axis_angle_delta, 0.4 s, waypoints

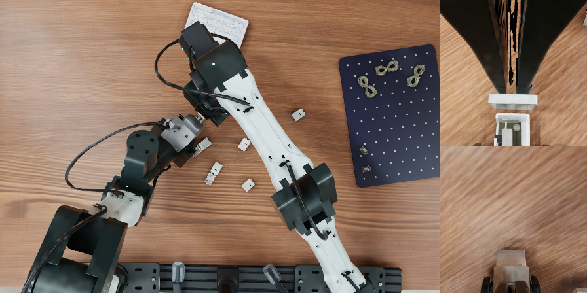R 371 59 41, -25 21 -95, -69 -73 2, 5. L 343 85 16, 60 -57 -56, -69 -73 0, 15. Camera 294 17 894, 0 1 -100, 2 -100 -1

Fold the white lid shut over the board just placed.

right position: -1.4 1.3 0.3; rotation: 0.74 0.67 -0.05 6.2; gripper: 0.4
left position: 0.0 0.0 0.0; gripper: 0.7
